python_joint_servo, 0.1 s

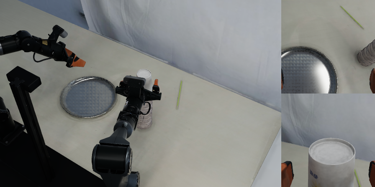R joints 18 62 -24 13 -27 -12, 322 -166 273, 94 32 -13, 32 -95 2, 93. L joints -29 66 -55 -10 35 -4, 285 120 281, 63 -43 -64, -36 -90 24, 100. Camera -496 -666 1215, 59 36 -72, 53 -85 0
right.servo_j([0.311, 1.081, -0.425, 0.232, -0.476, -0.206])
right.gripper.move(0.093)
left.servo_j([-0.504, 1.159, -0.958, -0.166, 0.608, -0.077])
left.gripper.move(0.100)

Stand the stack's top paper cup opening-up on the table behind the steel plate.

right.servo_j([0.299, 1.179, -0.474, 0.193, -0.553, -0.152])
right.gripper.move(0.084)
left.servo_j([-0.539, 1.212, -0.964, -0.256, 0.416, -0.189])
